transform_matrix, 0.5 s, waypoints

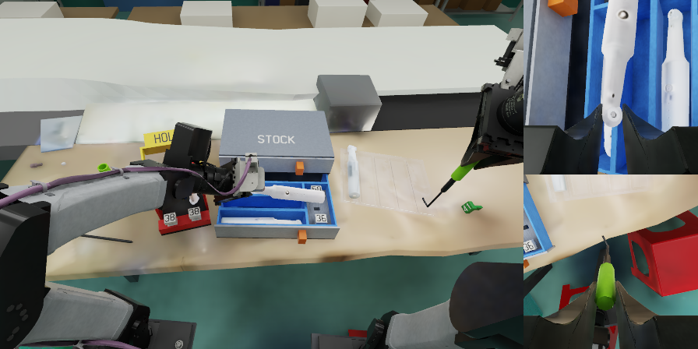R 256 -333 313, 47 -10 -87, -22 -98 0, 17. L 310 39 110, 33 -79 -51, -90 -10 -42, 18. Camera -69 -6 628, 64 3 -77, 7 -100 2
right matrix: 0.853 -0.218 0.474 0.256 -0.191 -0.976 -0.104 -0.333 0.486 -0.002 -0.874 0.313; gripper: 0.017
left matrix: -0.283 -0.900 0.330 0.310 -0.603 -0.100 -0.791 0.039 0.746 -0.423 -0.515 0.110; gripper: 0.018

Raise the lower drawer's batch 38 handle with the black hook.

right matrix: 0.854 -0.217 0.473 0.255 -0.191 -0.976 -0.105 -0.333 0.484 -0.001 -0.875 0.313; gripper: 0.000
left matrix: -0.274 -0.910 0.311 0.306 -0.597 -0.092 -0.797 0.038 0.754 -0.404 -0.518 0.107; gripper: 0.000
